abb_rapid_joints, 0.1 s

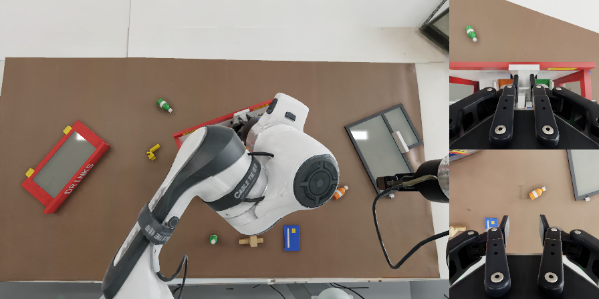R joints 29 -19 -20 -111 -7 93 8, 456 -361 340, -1 1 -100, 6 -100 -1, 40. L joints -60 27 17 -70 20 110 -68, 612 -43 286, 46 17 -87, 35 -94 0, 17. Camera 451 20 890, 14 -2 -99, 0 -100 2
T_ROB_R: MoveAbsJ [28.7,-19.0,-20.1,-111.1,-6.7,92.7,8.0], vmax, fine, tool0;
T_ROB_R: g_MoveTo 39.6;
T_ROB_L: MoveAbsJ [-60.1,27.0,16.8,-70.0,19.9,110.0,-68.1], vmax, fine, tool0;
T_ROB_L: g_MoveTo 16.9;

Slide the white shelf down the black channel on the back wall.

T_ROB_R: g_MoveTo 39.5;
T_ROB_L: MoveAbsJ [-60.3,26.6,17.1,-72.8,20.9,112.4,-69.0], vmax, fine, tool0;
T_ROB_L: g_MoveTo 0.0;
